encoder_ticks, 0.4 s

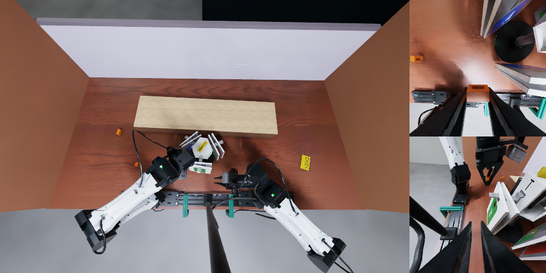R joints 41 25 15 -20 -43 -26, 80 -33 160, 4 93 -37, 100 -1 6, 16. L joints -46 60 54 -79 -10 -47, 126 151 156, 19 5 -98, -1 -100 -5, 31. Camera 23 32 896, 34 -1 -94, 1 -100 1
2514,2329,2216,1817,1558,1756,16,1526,2727,2665,1147,1938,1511,31

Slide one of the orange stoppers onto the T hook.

2515,2329,2214,1817,1559,1758,16,1288,2791,2738,1120,1920,1329,17
